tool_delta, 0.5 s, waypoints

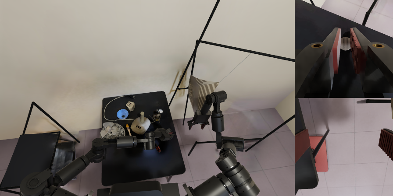R 365 1089 559, -1 100 -3, 100 1 7, 86. L 202 1215 573, 53 76 36, 55 1 -83, 13. Camera 1234, 0 79 62, 100 0 0

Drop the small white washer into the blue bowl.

R502498499500500500500 L508500485500500500496
